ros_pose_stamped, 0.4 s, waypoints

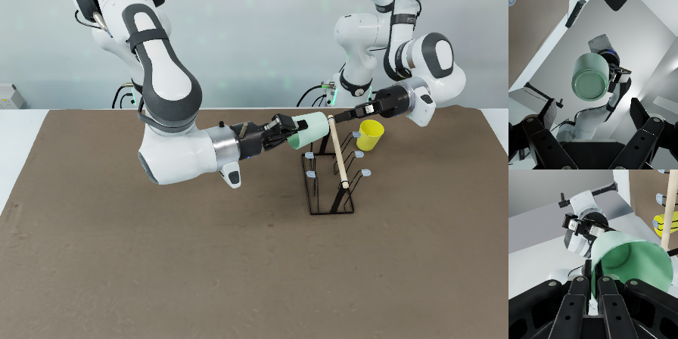R 538 94 333, -39 91 -10, -24 -21 -95, 6. L 482 208 306, 37 -93 0, 57 23 79, 88. Camera 1057 -29 880, -59 2 -81, 2 100 1
right_pose: {position: {x: 0.5376, y: 0.0943, z: 0.3330}, orientation: {x: -0.741, y: -0.038, z: 0.234, w: 0.628}}
right_gripper: {position: 0.0058}
left_pose: {position: {x: 0.4816, y: 0.2083, z: 0.3058}, orientation: {x: 0.613, y: 0.352, z: -0.101, w: 0.700}}
left_gripper: {position: 0.0878}

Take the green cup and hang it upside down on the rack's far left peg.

right_pose: {position: {x: 0.5366, y: 0.0932, z: 0.3367}, orientation: {x: -0.741, y: -0.040, z: 0.233, w: 0.628}}
right_gripper: {position: 0.0004}
left_pose: {position: {x: 0.4827, y: 0.2089, z: 0.3049}, orientation: {x: 0.611, y: 0.353, z: -0.102, w: 0.701}}
